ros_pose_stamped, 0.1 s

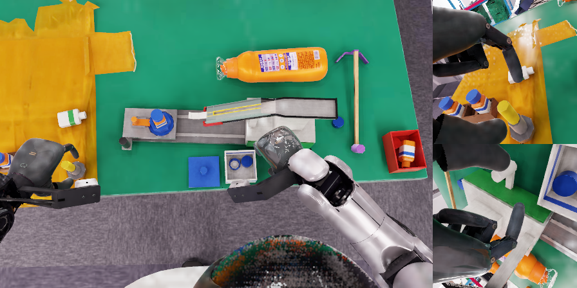R 330 -111 75, 5 2 -100, 87 49 5, 39, tips 26 120 123, 34 129 153, 23 95 76, -2 102 77, -25 106 74. L 308 335 133, 6 -16 -99, -98 16 -9, 45, tips 48 -119 121, 49 -137 149, 20 -97 66, 0 -104 68, -17 -108 66. Camera 145 9 985, 24 0 -97, -1 -100 0
right_pose: {position: {x: 0.3301, y: -0.1112, z: 0.0754}, orientation: {x: 0.506, y: 0.862, z: 0.020, w: 0.016}}
right_gripper: {position: 0.0385}
right_thumb: {thumb_x: 0.0258, thumb_y: 0.1200, thumb_z: 0.1227}
right_index: {index_x: 0.0344, index_y: 0.1293, index_z: 0.1530}
right_middle: {middle_x: 0.0227, middle_y: 0.0954, middle_z: 0.0758}
right_ring: {ring_x: -0.0024, ring_y: 0.1016, ring_z: 0.0774}
right_little: {little_x: -0.0248, little_y: 0.1056, little_z: 0.0740}
left_pose: {position: {x: 0.3082, y: 0.3347, z: 0.1329}, orientation: {x: 0.643, y: -0.761, z: 0.080, w: 0.028}}
left_gripper: {position: 0.0454}
left_thumb: {thumb_x: 0.0482, thumb_y: -0.1188, thumb_z: 0.1212}
left_index: {index_x: 0.0485, index_y: -0.1374, index_z: 0.1489}
left_middle: {middle_x: 0.0203, middle_y: -0.0974, middle_z: 0.0660}
left_ring: {ring_x: 0.0002, ring_y: -0.1043, ring_z: 0.0676}
left_little: {little_x: -0.0165, little_y: -0.1083, little_z: 0.0657}

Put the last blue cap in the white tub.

right_pose: {position: {x: 0.3224, y: -0.1798, z: 0.0735}, orientation: {x: 0.521, y: 0.853, z: 0.013, w: 0.022}}
right_gripper: {position: 0.0460}
right_thumb: {thumb_x: 0.0258, thumb_y: 0.1192, thumb_z: 0.1238}
right_index: {index_x: 0.0345, index_y: 0.1300, index_z: 0.1533}
left_pose: {position: {x: 0.3082, y: 0.3349, z: 0.1328}, orientation: {x: 0.643, y: -0.761, z: 0.080, w: 0.028}}
left_gripper: {position: 0.0498}
left_thumb: {thumb_x: 0.0480, thumb_y: -0.1193, thumb_z: 0.1206}
left_index: {index_x: 0.0485, index_y: -0.1370, index_z: 0.1488}
left_ring: {ring_x: 0.0002, ring_y: -0.1043, ring_z: 0.0675}
